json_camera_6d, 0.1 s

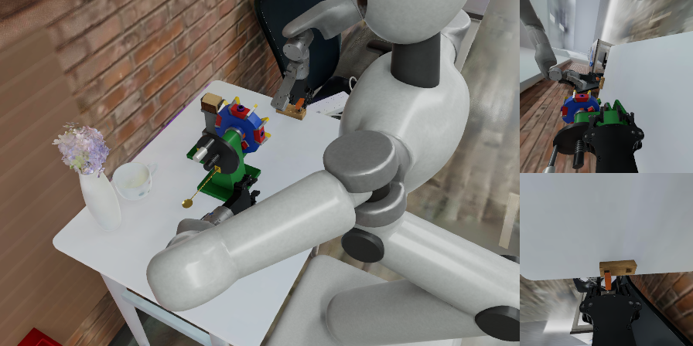R 127 -230 1467, 8 51 86, -89 -36 29, 37. L -17 39 1172, 47 -47 75, 17 88 44, 31. Camera 983, 0 -68 -73
{"right": {"position": [0.127, -0.230, 1.467], "rotation": [-0.452, 0.786, -0.421, -0.888, -0.355, 0.291], "gripper": 0.037}, "left": {"position": [-0.017, 0.039, 1.172], "rotation": [0.866, 0.082, -0.493, 0.169, 0.880, 0.443], "gripper": 0.031}}

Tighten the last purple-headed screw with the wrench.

{"right": {"position": [0.129, -0.227, 1.471], "rotation": [-0.452, 0.782, -0.430, -0.889, -0.357, 0.286], "gripper": 0.038}, "left": {"position": [-0.017, 0.039, 1.172], "rotation": [0.866, 0.083, -0.492, 0.167, 0.881, 0.443], "gripper": 0.032}}
